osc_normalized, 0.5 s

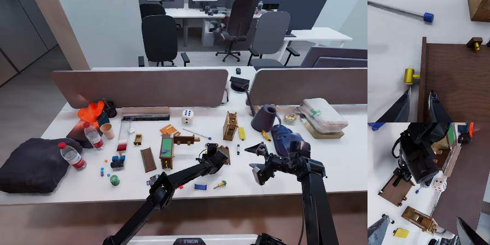R 306 -273 264, 56 63 -54, 36 41 84, 81. L 461 -146 29, 77 -9 -63, -11 -99 0, 25. Camera -57 29 865, 69 -2 -72, -2 -100 1

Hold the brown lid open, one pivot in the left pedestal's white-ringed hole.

[0.000, 0.000, 0.000, 0.000, 0.000, 0.000, -0.85, 0.003, -0.002, -0.005, 0.000, 0.000, 0.000, 0.46]
